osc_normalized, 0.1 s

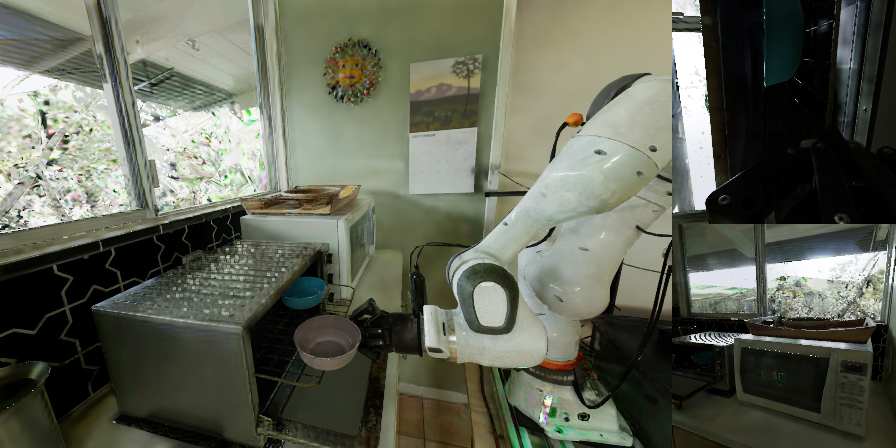R 421 223 146, 99 6 -11, -11 -2 -99, 7. Camera 240 662 476, 37 -90 -22, -93 -37 -4

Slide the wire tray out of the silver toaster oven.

[0.000, 0.000, 0.000, 0.000, 0.000, 0.000, 0.92]
